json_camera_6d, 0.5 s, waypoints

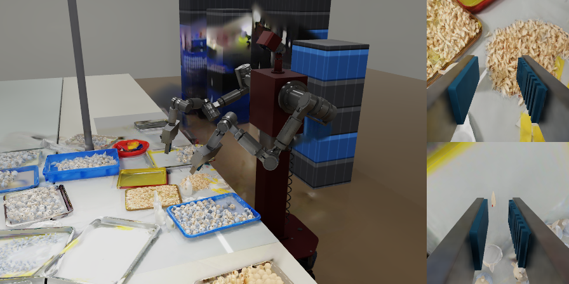R -255 48 2134, -18 86 48, 27 -43 86, 17. L -84 129 1776, -42 65 63, 59 -33 73, 33. Camera 839, 0 -94 -34
{"right": {"position": [-0.255, 0.048, 2.134], "rotation": [-0.946, -0.288, 0.152, 0.269, -0.428, 0.863], "gripper": 0.017}, "left": {"position": [-0.084, 0.129, 1.776], "rotation": [-0.686, -0.685, 0.243, 0.593, -0.332, 0.734], "gripper": 0.033}}

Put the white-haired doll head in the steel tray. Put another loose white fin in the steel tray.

{"right": {"position": [-0.255, 0.048, 2.133], "rotation": [-0.946, -0.288, 0.152, 0.269, -0.428, 0.863], "gripper": 0.017}, "left": {"position": [0.034, 0.184, 1.634], "rotation": [-0.814, -0.517, 0.267, 0.475, -0.327, 0.817], "gripper": 0.033}}
